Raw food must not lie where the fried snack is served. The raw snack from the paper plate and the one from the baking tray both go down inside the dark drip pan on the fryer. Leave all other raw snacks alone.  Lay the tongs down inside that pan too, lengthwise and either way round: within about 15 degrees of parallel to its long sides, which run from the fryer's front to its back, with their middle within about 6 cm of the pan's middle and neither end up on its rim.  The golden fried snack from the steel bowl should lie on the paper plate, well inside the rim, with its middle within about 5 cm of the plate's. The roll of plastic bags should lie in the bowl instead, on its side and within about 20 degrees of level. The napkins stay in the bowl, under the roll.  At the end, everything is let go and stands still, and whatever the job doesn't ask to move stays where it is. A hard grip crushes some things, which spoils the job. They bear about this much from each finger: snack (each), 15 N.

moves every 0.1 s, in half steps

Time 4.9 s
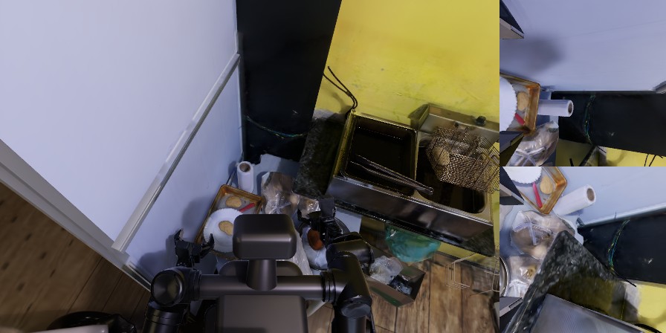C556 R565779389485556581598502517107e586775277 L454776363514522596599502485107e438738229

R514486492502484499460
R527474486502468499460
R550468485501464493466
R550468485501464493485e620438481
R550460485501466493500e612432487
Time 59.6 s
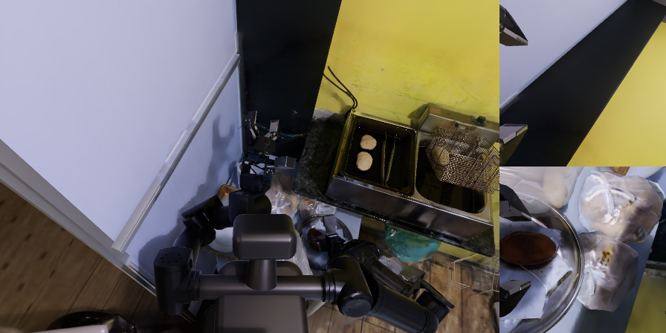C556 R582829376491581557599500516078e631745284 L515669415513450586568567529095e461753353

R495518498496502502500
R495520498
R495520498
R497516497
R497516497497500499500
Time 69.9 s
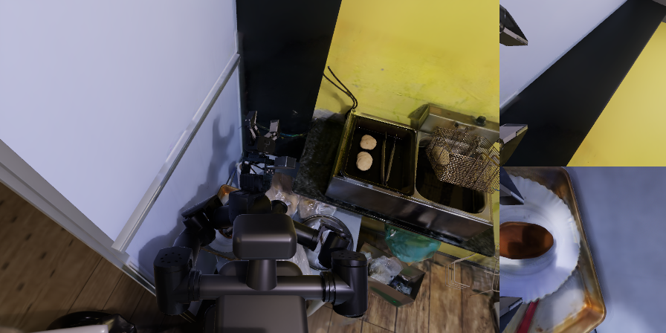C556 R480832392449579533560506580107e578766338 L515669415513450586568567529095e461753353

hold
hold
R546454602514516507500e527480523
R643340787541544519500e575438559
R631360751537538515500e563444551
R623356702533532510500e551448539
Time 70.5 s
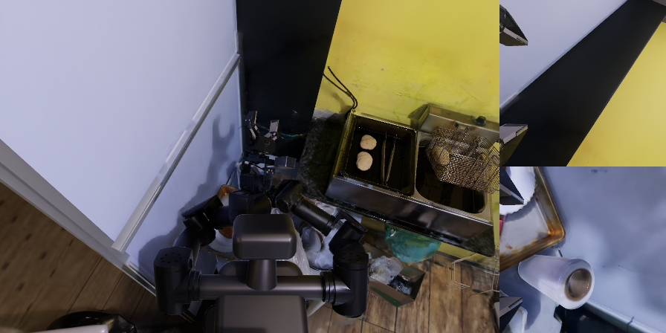C556 R500810430451566557575498566107e587758345 L515669415513450586568567529095e461753353

R552426586516512506500e523474518
R537454556511508504500
hold
hold
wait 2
R490516513
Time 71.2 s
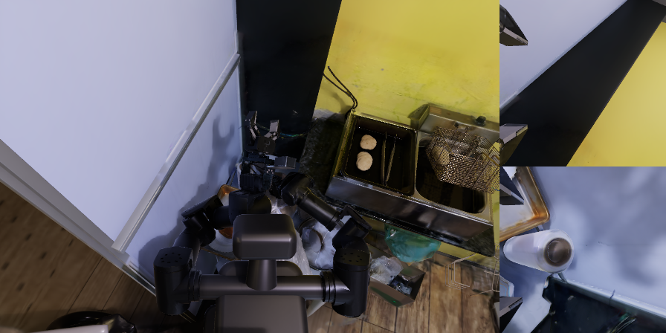C556 R505803439452561563578496563107e589755347 L515669415513450586568567529095e461753353

R481532526
R470536532498500501500
R468534533
R470530532498500501500
R471528530
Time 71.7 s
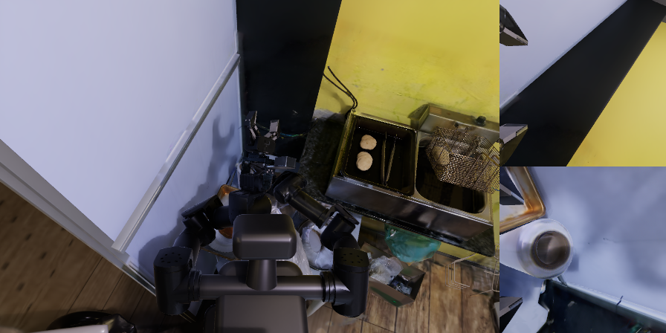C556 R500813447452562562578498563107e579755351 L515669415513450586568567529095e461753353

R473522529501498502477
R475520524501498502477
R486512513500500500460
R491500504500500500460e491490510
R494496502500500500460e499492507
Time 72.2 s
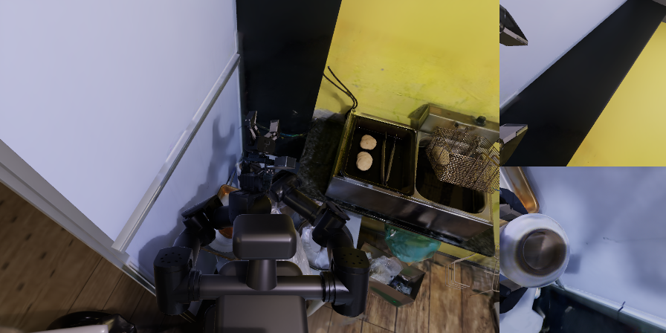C556 R496816451451562562578499563073e572753353 L515669415513450586568567529095e461753353

R499498503501500497460
R499498503500500500460
R501498502500500500460
hold
R502462506
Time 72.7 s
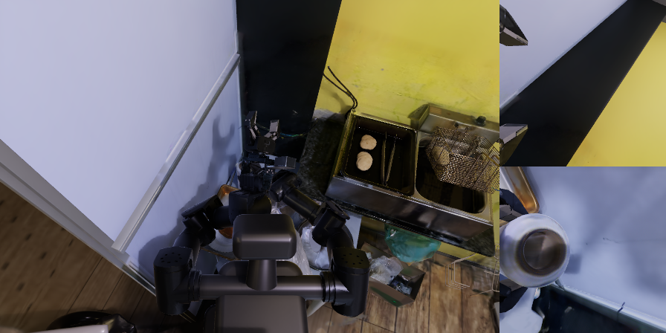C556 R496816450452563561578499563072e572752354 L515669415513450586568567529095e461753353

R504428514
R502398525
R502392525
R501426493
R499456463502502504490
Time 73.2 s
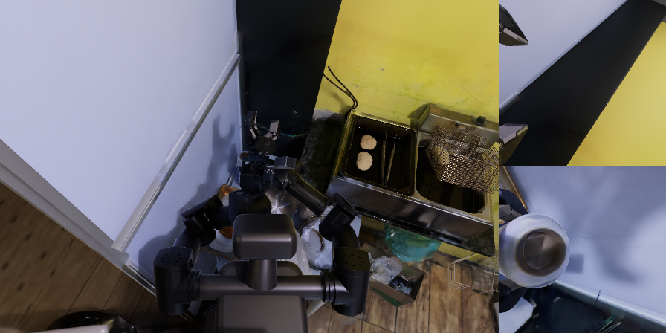C556 R497798451452562562578498562072e578748356 L515669415513450586568567529095e461753353

R498482440497502503490e542512482
R498484440497502503490e540512483
R500482444500502500490
R499482442499502503490
R496480441497502503490
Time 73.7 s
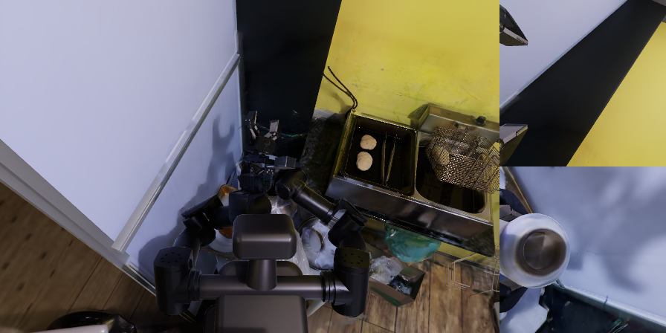C556 R498795436454564562580500560072e586752351 L515669415513450586568567529095e461753353

R500482444497502503490
R497480442500502504490
R499480442499504503490
R498482440497502503490
R497480442497502503490
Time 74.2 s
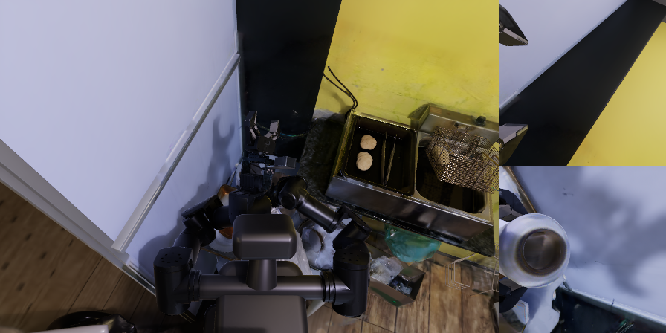C556 R498791422454564561582502558072e590757346 L515669415513450586568567529095e461753353

R502482443497504503490
R499482442
R498484440497502503490
R498484440
R497482442497502503490
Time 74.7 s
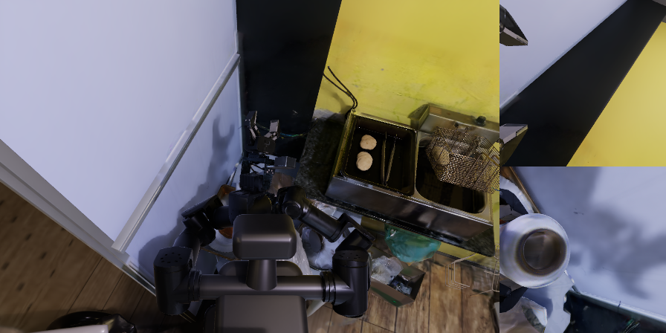C556 R498787406456566561583505555072e593761338 L515669415513450586568567529095e461753353

R499482442
R498482440499504503490
R500482439497504503490
R498484444498502505490
R498484455
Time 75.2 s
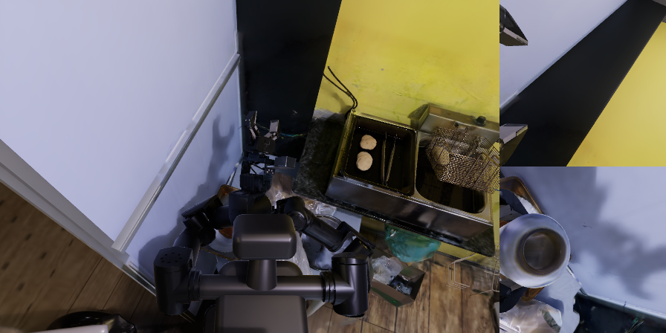C556 R498784392457566562585507552072e594765332 L515669415513450586568567529095e461753353

R499488463497502503490
R497492477
R498492486
R497490484
R497488482
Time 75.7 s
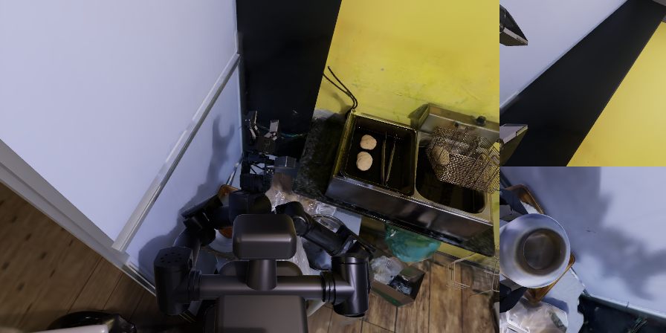C556 R498783387457567561585508552072e594767329 L515669415513450586568567529095e461753353

R497492484
R498494486
R498494486499502503490
R497494484
R496494485
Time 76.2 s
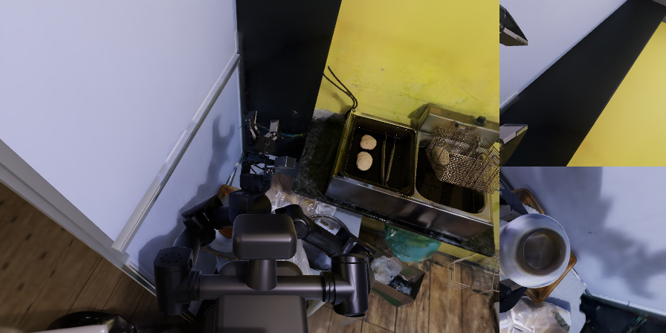C556 R499782384458567561586508551072e595767328 L515669415513450586568567529095e461753353

R495494489
R496494495
R497496497
R497496499
R497496499
R497494499
R497496499
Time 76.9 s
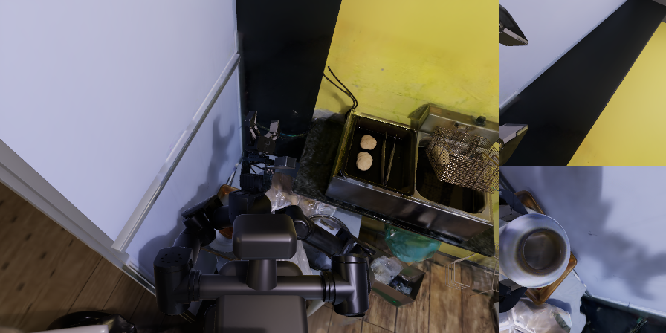C556 R498781383457566561586509551072e595768327 L515669415513450586568567529095e461753353

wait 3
R500500500496502502490e499502498
R504502498486508513490e500506485
R511504500472518525490e505514465
R522510499459530535490e509520446
R537514506449540544490e513522429
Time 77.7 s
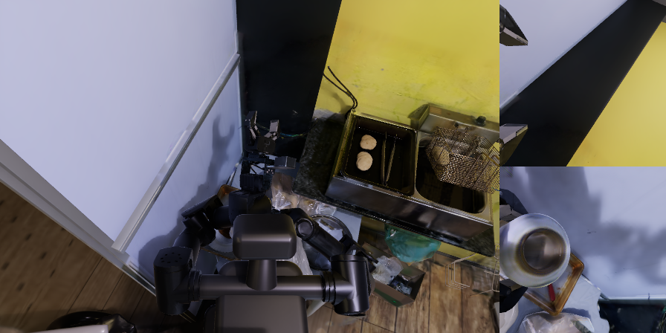C556 R500781382451569553587537533072e596770320 L515669415513450586568567529095e461753353

R558522512441550549490e515520413
R584532518434560554490e519516398
R611546520432568555490e521510387
R642564517429576552490e524500379
R669580508428582550490e523490377
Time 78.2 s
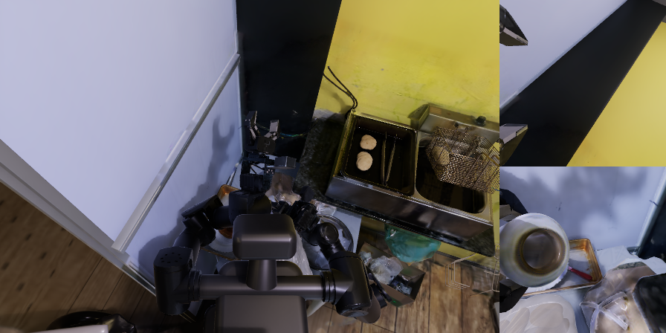C556 R525788388442569543552572454072e600772295 L515669415513450586568567529095e461753353

R690592492430586545490e525478376
R704600469433586537490e524468379
R709600445437582531490e523458386
R702592424443578524490e520452395
R688580411449570518490e520448409
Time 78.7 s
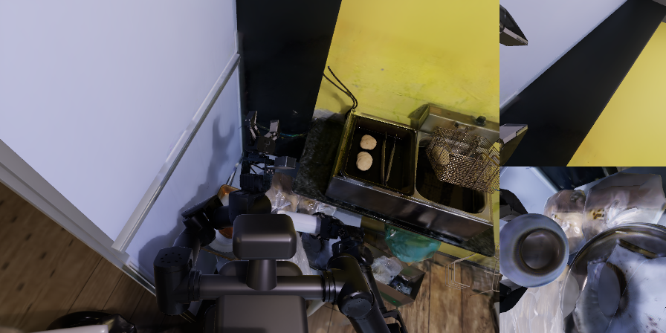C556 R574810378451576544478538410072e605764269 L515669415513450586568567529095e461753353

R661564405458560514490e517450423
R634548412465550509490e513454438
R597532428474536505490e510464457
R555516455486520504490e507476475
R522506480494508502490e504488489
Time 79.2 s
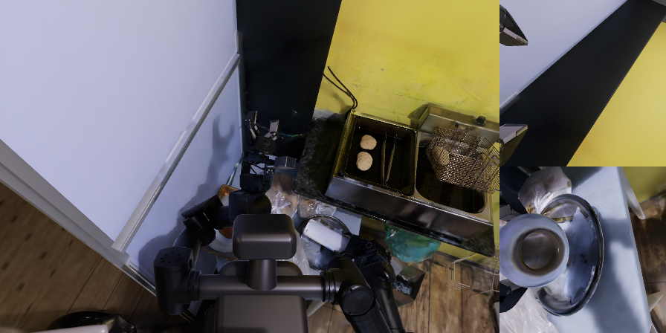C556 R599818363461582541446516417072e608756257 L515669415513450586568567529095e461753353

R506502493
hold
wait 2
R500524504495498509490
R499548513491498515490
R499558518491498515490e485540546
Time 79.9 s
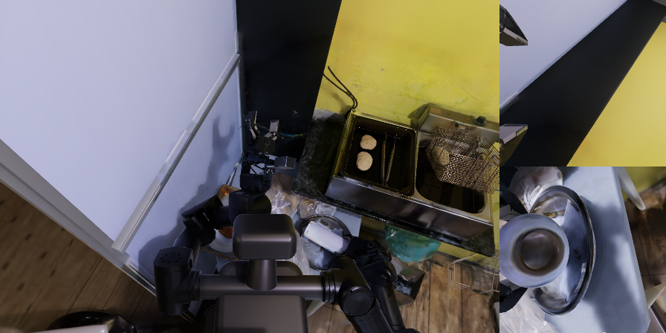C556 R600823363456582538445509417072e609757260 L515669415513450586568567529095e461753353

R495556519493498514490e474546546
R491554519495500513490
R490550517498500510490
R490544513499500507490e475528528
R491542508e471528523
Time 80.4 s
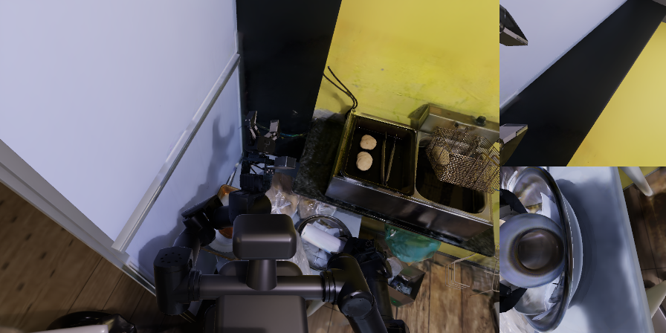C556 R598836367449579534447502415072e604765269 L515669415513450586568567529095e461753353

R495528504499502503524
R498520496496502500524
R499514492496502500520
R495504498500500500505
R497502497
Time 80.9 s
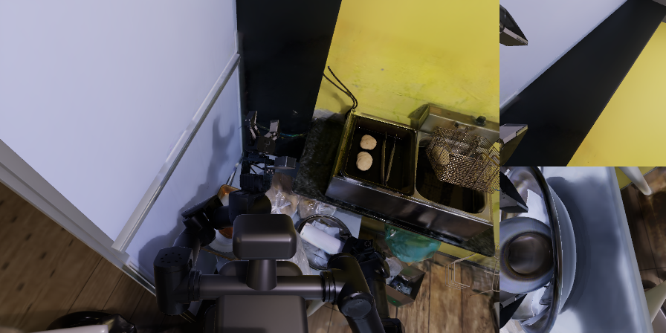C556 R599839367449579534446501416094e602767270 L515669415513450586568567529095e461753353

R496502495
R497502497
R502470495
R508438492
R498408481502498504500
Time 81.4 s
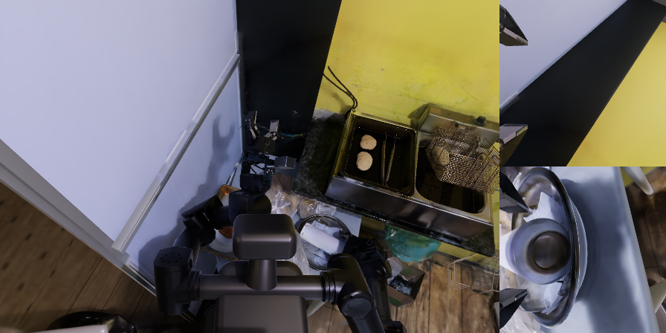C556 R598831365448579533447500415094e602765267 L515669415513450586568567529095e461753353

R483396466501496506500
R477392457501496506500
R475392456501496506500
R486436473
R498480490
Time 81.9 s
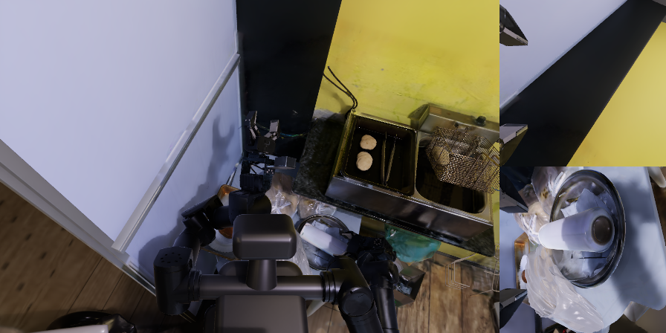C556 R593809358443576531450498414094e602761258 L515669415513450586568567529095e461753353

R503502497
hold
hold
hold
hold
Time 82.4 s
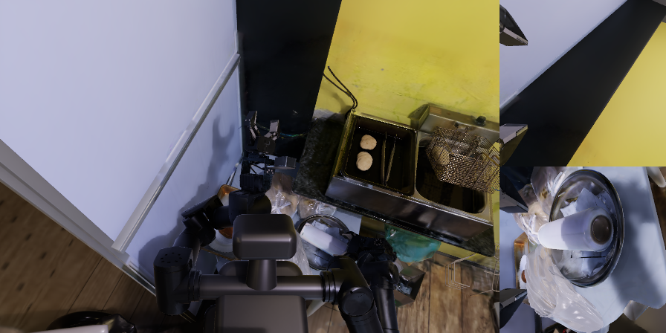C556 R593809358443576531450498414094e601761258 L515669415513450586568567529095e461753353

hold
hold
hold
hold
hold
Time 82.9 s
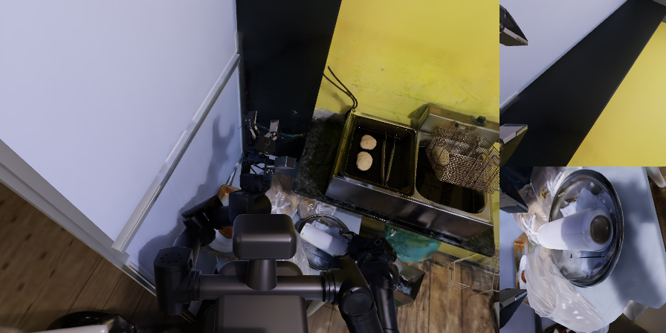C556 R593809358443576531450498414094e601760258 L515669415513450586568567529095e461753353

hold
hold
hold
hold
hold
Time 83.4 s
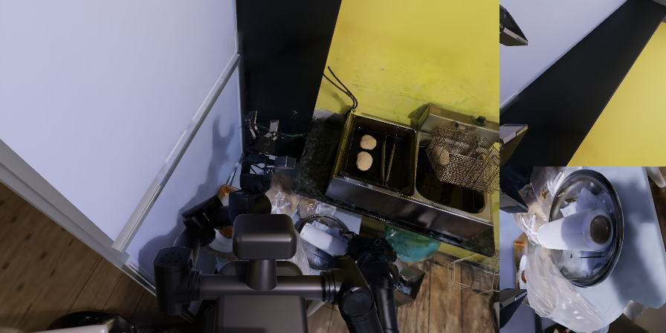C556 R593809358443576531449498414094e601760258 L515669415513450586568567529095e461753353

done
